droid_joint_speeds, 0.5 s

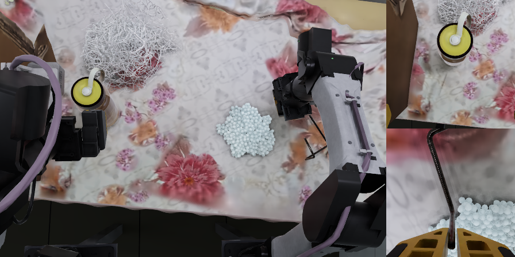R joints -7 110 85 -65 -1 73, 359 -268 84, 1 2 -100, -98 -18 -1, 5. L joints -16 77 99 -85 -6 -14, 271 173 321, 48 -1 -88, 1 -100 2, 94. Camera 155 3 851, 19 -7 -98, -2 -100 7

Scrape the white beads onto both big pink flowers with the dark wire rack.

[0.00, 0.01, -0.01, 0.02, 0.01, 0.00, 1.00, 0.00, 0.00, 0.00, 0.00, 0.00, 0.00, 0.00]
